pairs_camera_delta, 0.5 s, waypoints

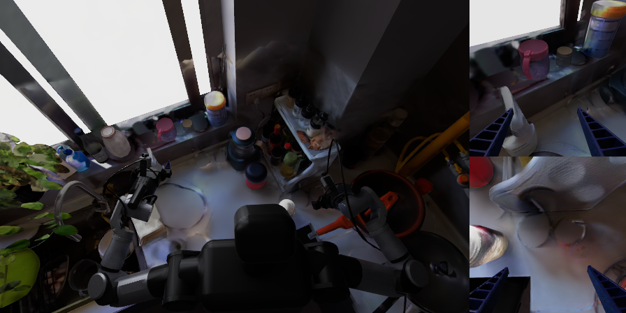R 399 187 1234, -16 4 99, 92 -35 17, 102. L -333 18 1203, 12 -64 76, 99 9 -7, 84. Camera 1352, -2 -48 -88

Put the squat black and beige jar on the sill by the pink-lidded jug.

R: rotation rx=+0.1 ry=+0.1 rz=+0.0 grip=+1 | L: position x=+102 y=+43 z=+9 rotation rx=-3.1 ry=+5.4 rz=+11.5 grip=+6
